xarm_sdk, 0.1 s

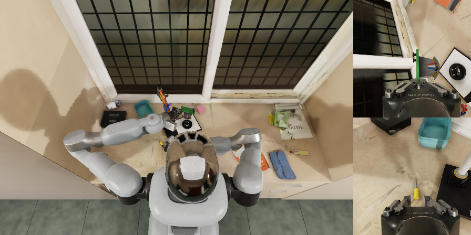R 377 140 52, 46 46 -76, 71 -71 0, 27. L 494 11 290, 63 -51 -59, -54 26 -80, 6. Camera -151 26 1309, 50 2 -86, 0 -100 -2
right.set_servo_cartesian([376.6, 139.6, 51.7, -180.0, -40.4, 44.8])
right.set_gripper_position(224)
left.set_servo_cartesian([493.8, 11.0, 290.2, -126.1, -6.2, -124.1])
left.set_gripper_position(50)

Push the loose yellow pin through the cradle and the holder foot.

right.set_servo_cartesian([378.5, 140.2, 45.9, -180.4, -40.4, 45.2])
right.set_gripper_position(225)
left.set_servo_cartesian([493.7, 11.0, 290.0, -126.1, -6.2, -124.1])
left.set_gripper_position(0)
